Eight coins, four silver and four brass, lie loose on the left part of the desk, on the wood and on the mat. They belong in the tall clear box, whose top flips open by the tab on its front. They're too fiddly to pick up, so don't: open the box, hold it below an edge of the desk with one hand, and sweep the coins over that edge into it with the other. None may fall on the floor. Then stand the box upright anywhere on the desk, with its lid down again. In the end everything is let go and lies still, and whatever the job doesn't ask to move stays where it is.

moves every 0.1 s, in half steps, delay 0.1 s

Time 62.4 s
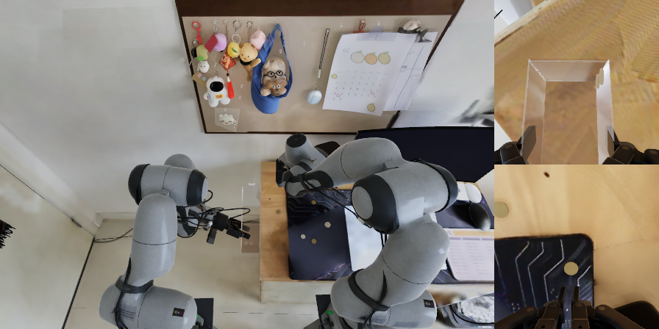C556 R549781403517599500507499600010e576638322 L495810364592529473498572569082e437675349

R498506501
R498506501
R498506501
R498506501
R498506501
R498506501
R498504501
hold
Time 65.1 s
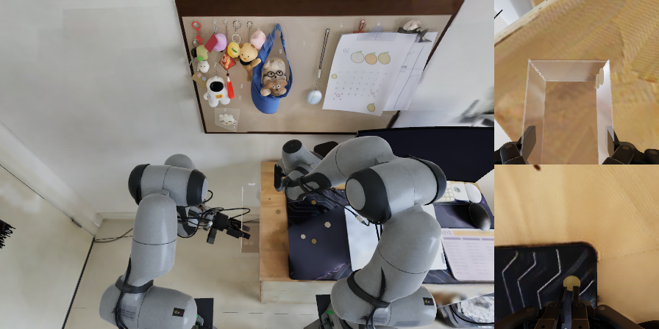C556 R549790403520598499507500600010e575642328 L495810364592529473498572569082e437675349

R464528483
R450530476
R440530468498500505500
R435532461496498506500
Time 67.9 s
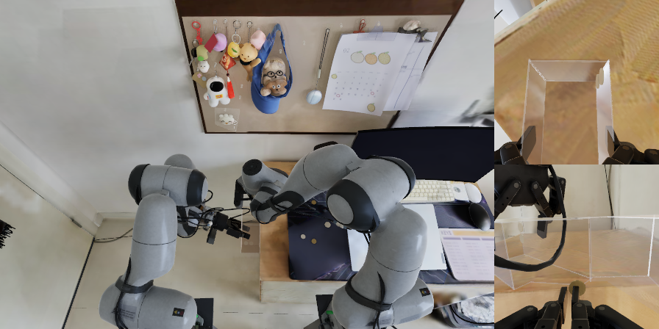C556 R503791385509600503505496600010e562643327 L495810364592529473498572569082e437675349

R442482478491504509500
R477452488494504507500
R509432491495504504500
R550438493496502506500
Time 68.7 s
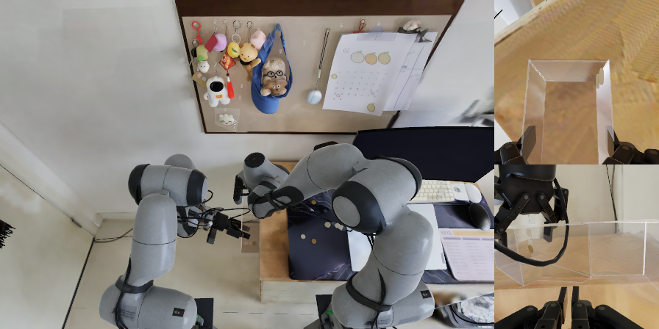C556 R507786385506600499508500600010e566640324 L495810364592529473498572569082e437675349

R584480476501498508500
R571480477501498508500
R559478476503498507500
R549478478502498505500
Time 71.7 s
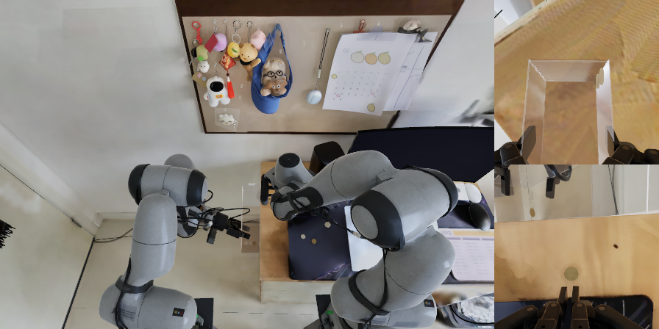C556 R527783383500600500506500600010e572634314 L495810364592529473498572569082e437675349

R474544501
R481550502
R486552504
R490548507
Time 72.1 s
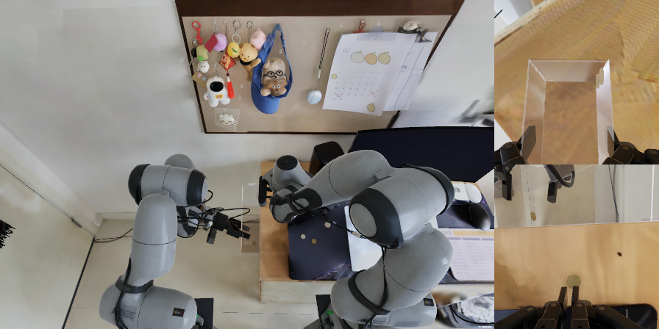C556 R525786382500600500506500600010e572635316 L495810364592529473498572569082e437675349

R491542509
R491540510
R490538511
R490538511
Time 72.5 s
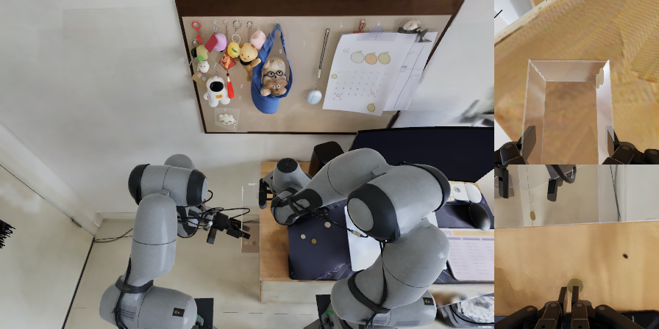C556 R525789381499600500506500600010e572636319 L495810364592529473498572569082e437675349

R490538511
R486536513
R482536513
R469534514
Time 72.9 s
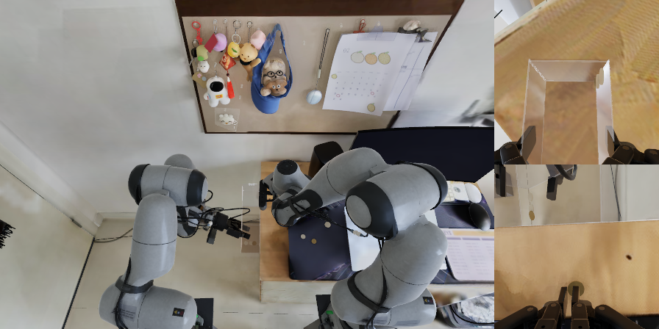C556 R525791381499600500506500600010e571637320 L495810364592529473498572569082e437675349

R458532514
R444532512
R435532511
R431530511
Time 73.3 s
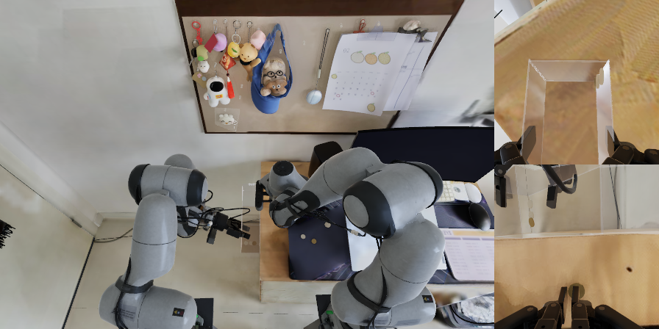C556 R519791381499600501506499600010e570638321 L495810364592529473498572569082e437675349

R432530510
R435528511
R437526510498502495500
R439526511498502495500
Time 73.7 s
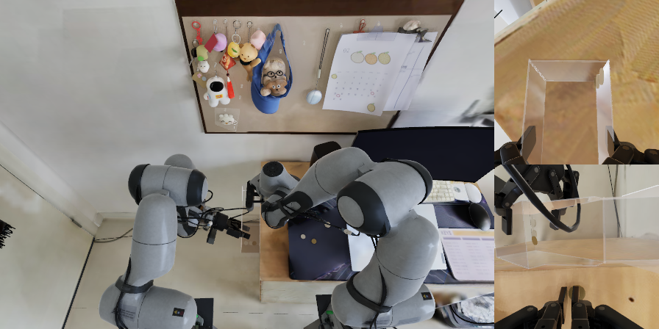C556 R509791380498600501506499600010e567640323 L495810364592529473498572569082e437675349

R439524511498502495500
R439524511498502495500
R440522513498502495500
R449506514498504495500
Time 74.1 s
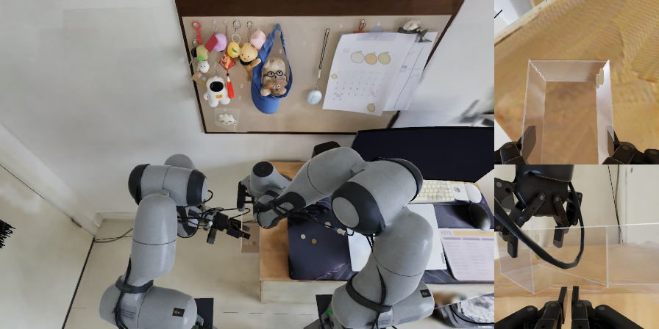C556 R501790380498600500505500600010e564641324 L495810364592529473498572569082e437675349

R456490515498504495500
R486470513498504495500
R511456510498504495500
R545462493498504490500
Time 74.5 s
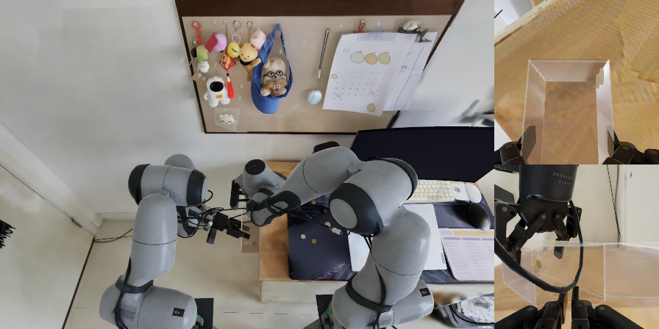C556 R497787381499600500506500600010e563640323 L495810364592529473498572569082e437675349

R573470477498502486500
R579484465498500486500
R584492452497500484500
R588494448499500483500
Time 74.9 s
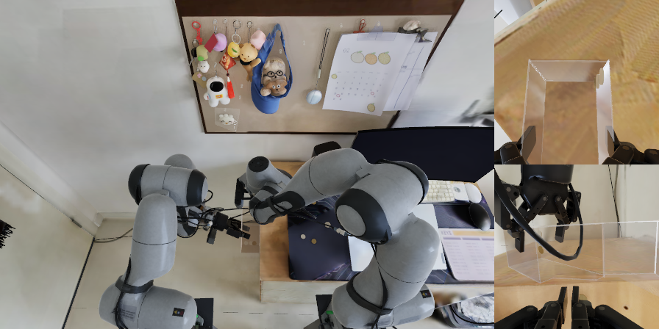C556 R506783378504600500507500600010e565637318 L495810364592529473498572569082e437675349

R586494451499500483500
R590492451499500483500
R595490453499500483500
R591490458500500485500
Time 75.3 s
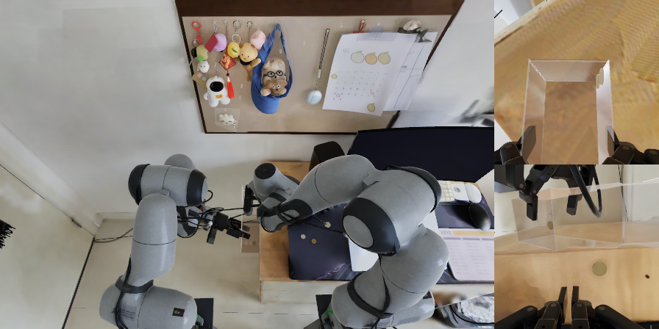C556 R518784371511599499507501600010e567633311 L495810364592529473498572569082e437675349

R592490457501500487500
R592488457500500489500
R589488459500500491500
R588488461
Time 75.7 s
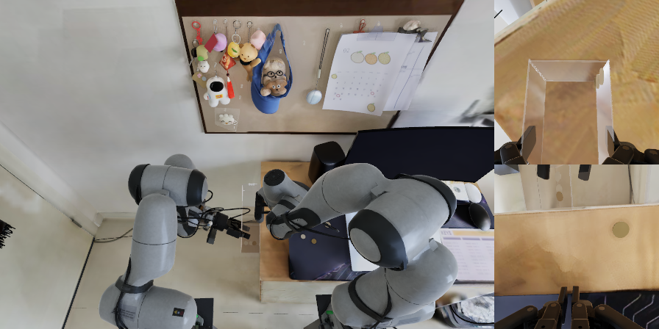C556 R531783364516599497507502600010e568630303 L495810364592529473498572569082e437675349

R580490464
R571490468
R559490474
R548490481
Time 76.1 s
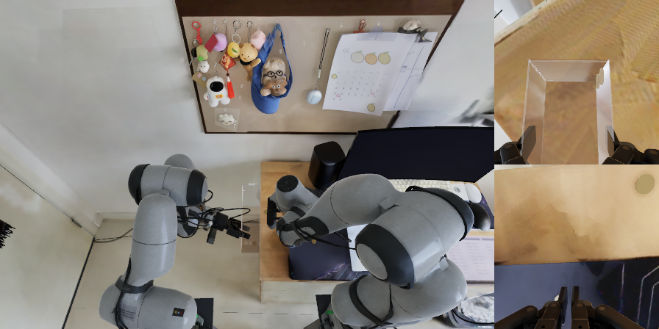C556 R542783358518598497507502600010e569628295 L495810364592529473498572569082e437675349

R540490487
R533492490
R525492493
R522492495
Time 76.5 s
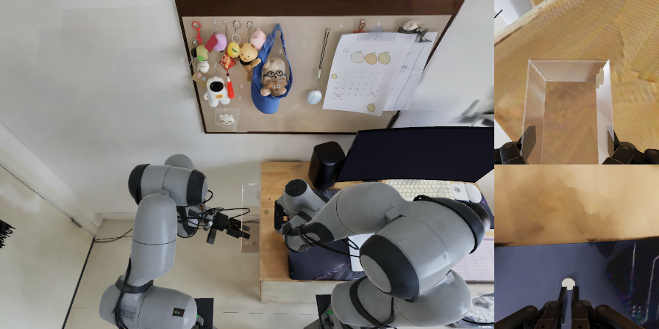C556 R547783355518598497507501600010e570627290 L495810364592529473498572569082e437675349

R519492498
R519492498
R519492498
R515494500
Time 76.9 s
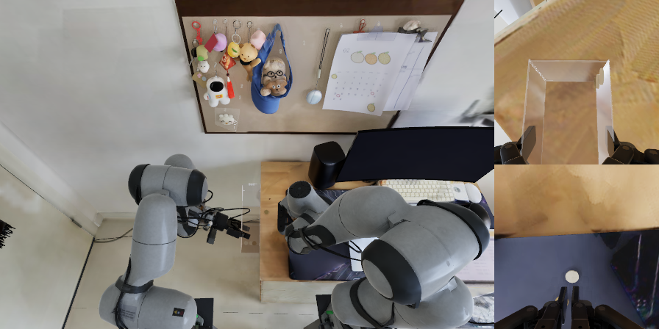C556 R550783354518598497507501600010e570627288 L495810364592529473498572569082e437675349

R510494502
R504494505
R502492505
R501492508
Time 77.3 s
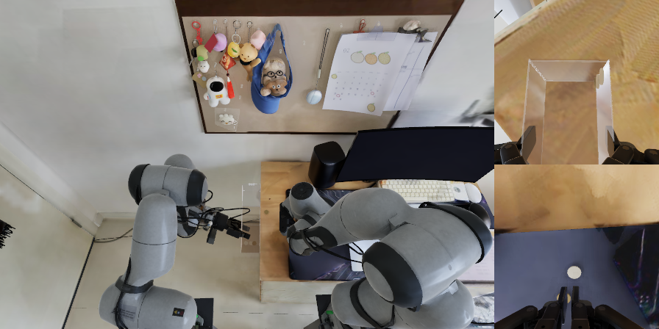C556 R551783353518598498507501600010e571627287 L495810364592529473498572569082e437675349

R501494506
R500496504
R500496504
R500496504
R500496504
R500496504
R500496504
R499496503
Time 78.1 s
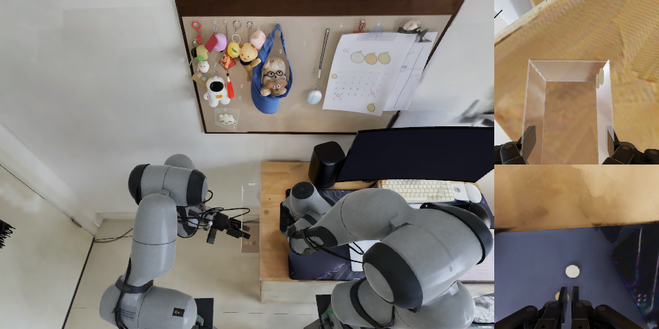C556 R551782354518598498507501600010e571627287 L495810364592529473498572569082e437675349

hold
hold
hold
hold
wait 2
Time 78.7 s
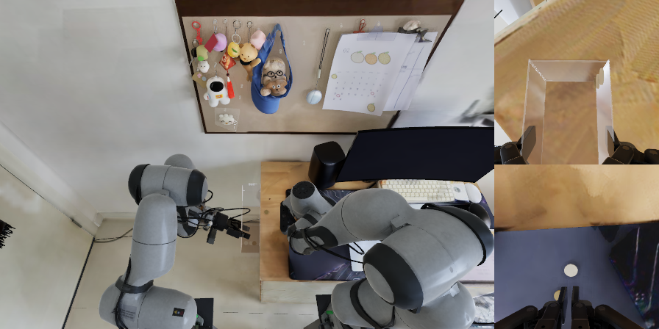C556 R551782354518598499507500600010e571627286 L495810364592529473498572569082e437675349

hold
hold
hold
hold
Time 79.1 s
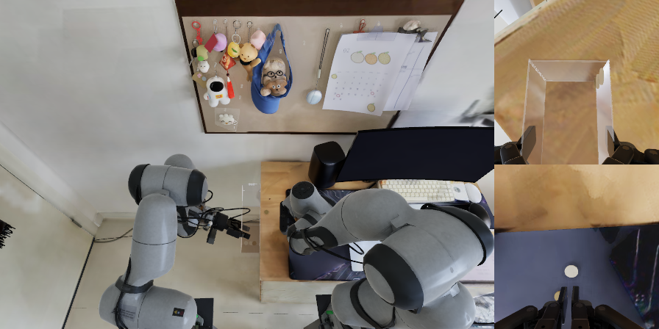C556 R551782354518598499507500600010e571627287 L495810364592529473498572569082e437675349

R499512498
R497522499
R497532499
R496542502
R496546502
R495548502
R492548501
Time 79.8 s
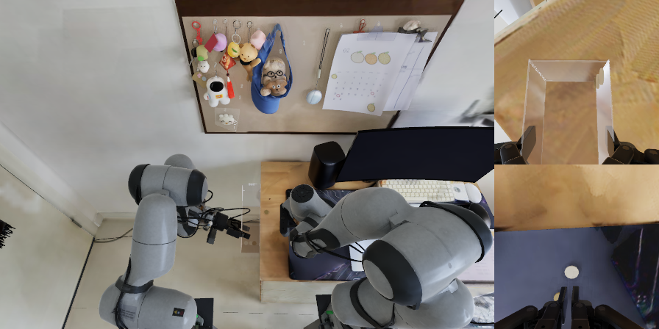C556 R551784354519598500506499600010e571627289 L495810364592529473498572569082e437675349

R491544504
R491542504
R490540507
R489538509
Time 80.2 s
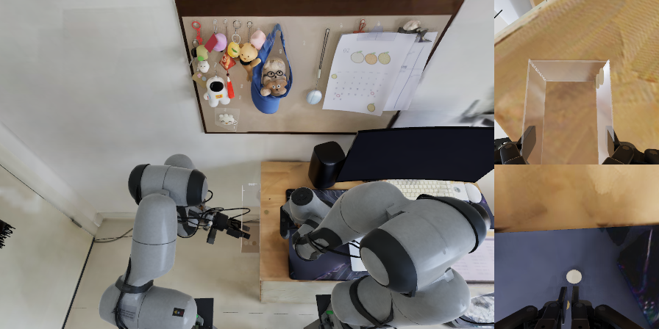C556 R552788353519598500506499600010e571628293 L495810364592529473498572569082e437675349

R490538511
R487538515
R482538519
R470536526
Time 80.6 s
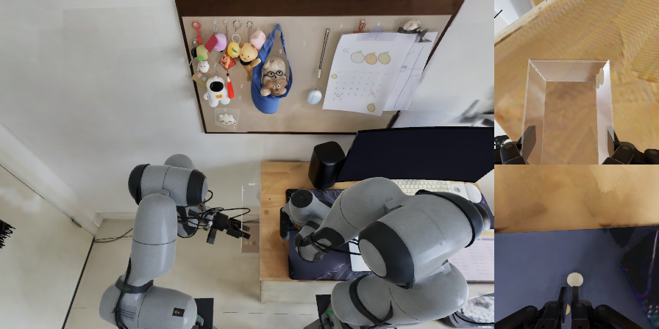C556 R552790353519598500506498600010e571628297 L495810364592529473498572569082e437675349

R462532532
R452530541
R448532541
R443532540
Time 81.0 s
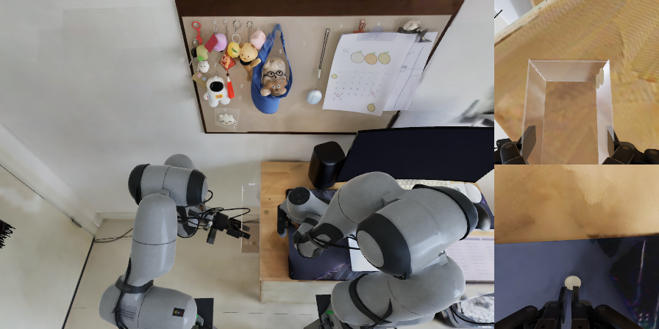C556 R548790357518598501506498600010e571629301 L495810364592529473498572569082e437675349

R441534539494502501500
R440534537494500501500
R440534537494500501500
R439534536494502501500
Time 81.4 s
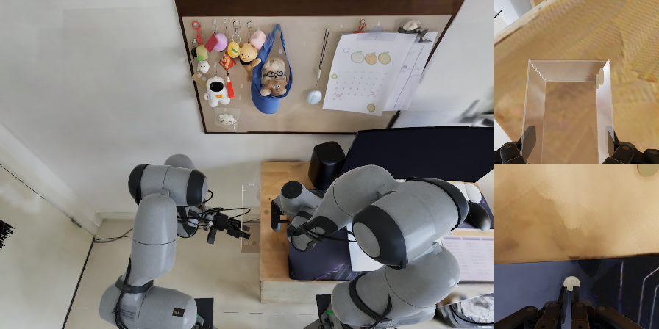C556 R542790363517598501506498600010e570631306 L495810364592529473498572569082e437675349

R441536535494502501500
R447536532494502501500
R451536528493502499500
R455536527495502498500
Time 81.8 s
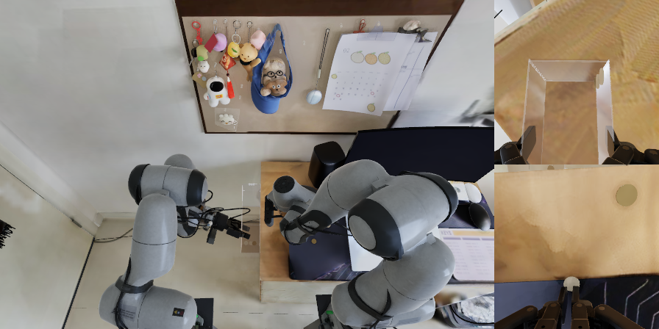C556 R536790367517598501506498600010e569632310 L495810364592529473498572569082e437675349

R456538524496502500500
R458538523
R460538524
R462534528
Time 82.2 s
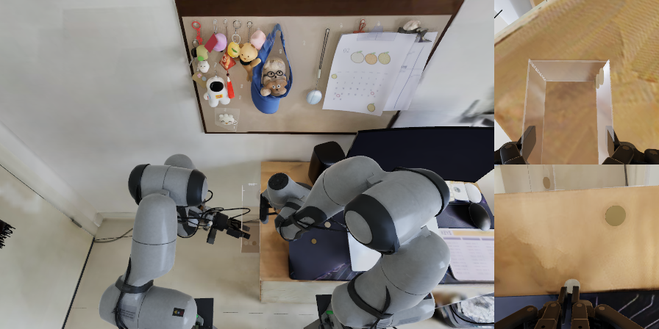C556 R532790370517599501506498600010e568634313 L495810364592529473498572569082e437675349

R460536529
R455536533495502504500
R451536537494502507500
R447536539495502509500
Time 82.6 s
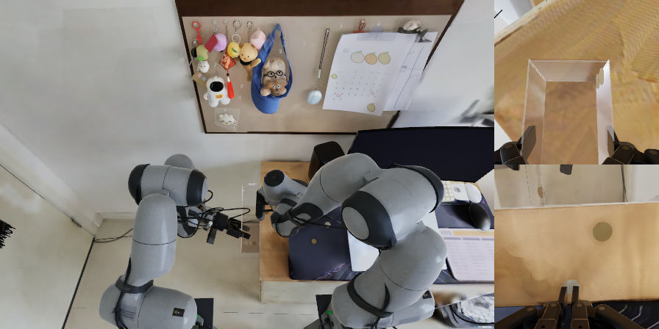C556 R528791374516599501506498600010e568635316 L495810364592529473498572569082e437675349

R441536539494502511500
R437536535494502511500
R432536530495502513500
R428536521494502511500
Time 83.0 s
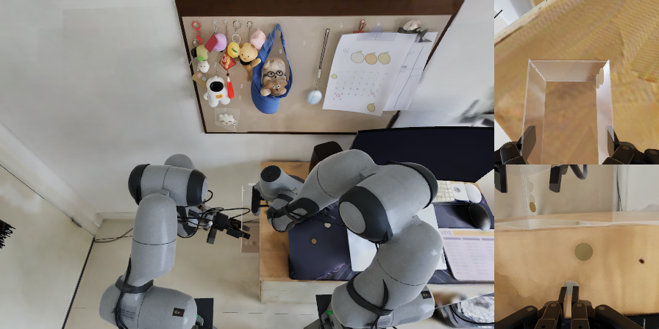C556 R522791379512599502505497600010e567637320 L495810364592529473498572569082e437675349

R425536513493504510500
R423534508493504510500
R421534504492504508500
R423534504492506508500
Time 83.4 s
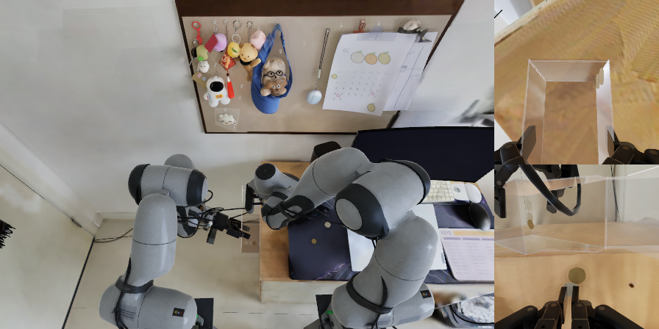C556 R514791380509600503504497600010e565639322 L495810364592529473498572569082e437675349

R424534505492506506500
R425532505492508506500
R428532506493508503500
R428528506493508503500
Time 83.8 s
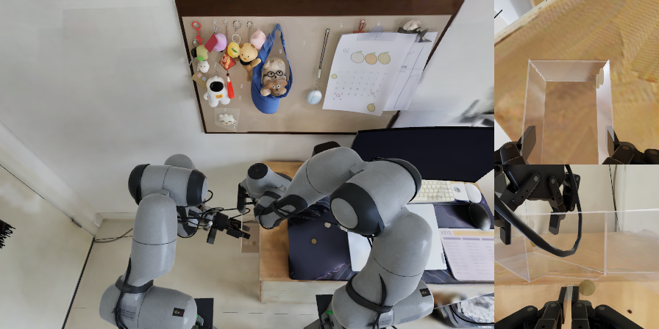C556 R505791381507600503504497600010e563641324 L495810364592529473498572569082e437675349

R430526505493506503500
R439506505493506503500
R448486506492506501500
R481468506494508501500
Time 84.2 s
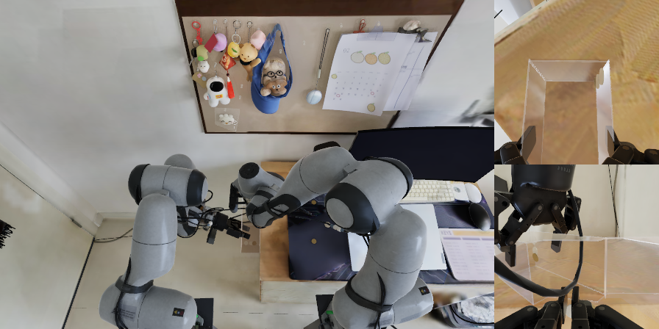C556 R497789380506600502504498600010e561642325 L495810364592529473498572569082e437675349

R511454506494506501500
R552462510496498495500
R583474516497490493500
R585492510497488493500
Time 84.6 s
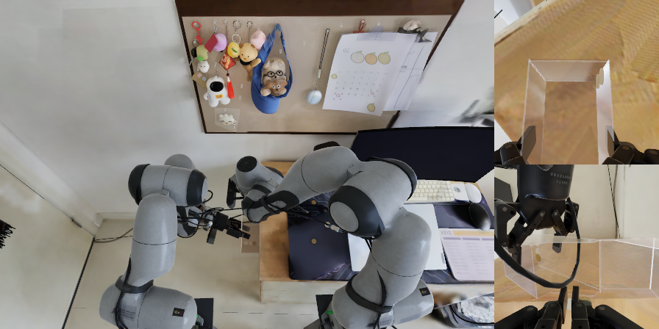C556 R500783383507600501504498600010e563640322 L495810364592529473498572569082e437675350

R590502506496486491500
R594506504496484491500
R591504508498484490500
R597502512500484489500
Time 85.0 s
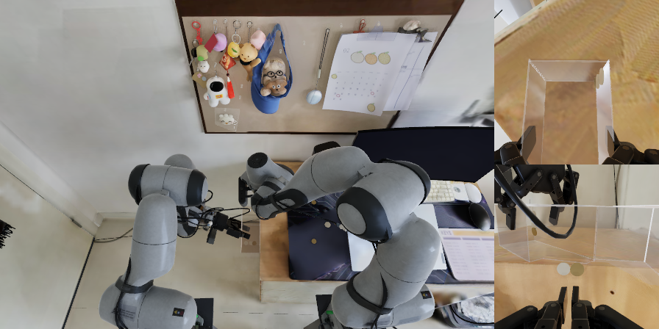C556 R513782384511599500496500600010e566637319 L495810364592529473498572569082e437675350

R603502516501482488500
R599502515501482488500
R599504517502480490500
R602504518501478493500
